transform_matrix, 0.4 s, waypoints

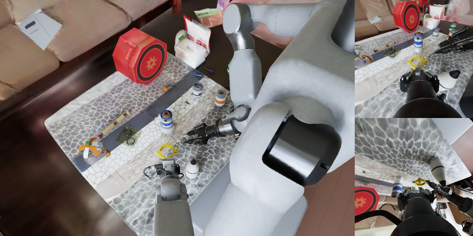R 313 28 117, 66 38 -64, -49 87 0, 30. L 325 136 57, 50 -51 -70, -71 -70 0, 18. Camera 28 449 992, 36 -46 -82, -79 -62 0
right matrix: -0.560 -0.495 0.665 0.313 -0.320 0.869 0.377 0.028 -0.764 -0.001 -0.645 0.117; gripper: 0.030
left matrix: 0.492 -0.714 0.498 0.325 -0.498 -0.700 -0.511 0.136 0.714 0.003 -0.700 0.057; gripper: 0.018

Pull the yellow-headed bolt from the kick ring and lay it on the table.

right matrix: -0.558 -0.495 0.666 0.313 -0.321 0.869 0.377 0.028 -0.765 -0.003 -0.644 0.117
left matrix: 0.506 -0.684 0.526 0.340 -0.477 -0.730 -0.490 0.125 0.718 -0.003 -0.696 0.062; gripper: 0.000
